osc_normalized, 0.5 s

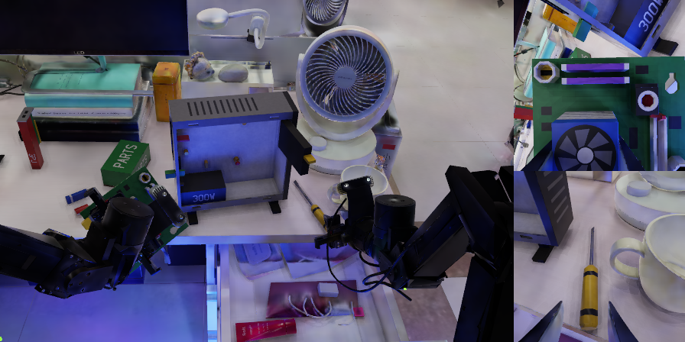R 422 -169 52, 80 43 -42, 48 -88 0, 33. L 316 199 106, 91 15 -39, -24 -58 -78, 44. Camera -246 -40 699, 77 4 -64, 9 -99 5

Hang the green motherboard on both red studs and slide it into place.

[0.000, 0.000, 0.000, 0.000, 0.000, 0.000, 0.22, 0.053, -0.325, 0.091, 0.258, -0.163, -0.170, 1.00]
